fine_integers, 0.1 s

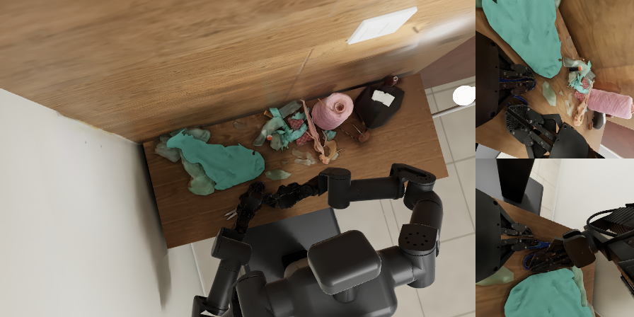R 220 83 23, -13 63 -76, 98 18 -1, 7. L 291 116 21, 52 -47 -71, -67 -74 0, 11. Camera 336 184 1496, 6 -1 -100, -26 -97 0
21991,8284,2274,-16236,-19456,-5769,748,29138,11612,2052,24974,-9680,10317,1097

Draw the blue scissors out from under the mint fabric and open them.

23094,8296,2275,-15641,-19929,-5652,0,29157,11607,2069,24968,-9681,10346,0
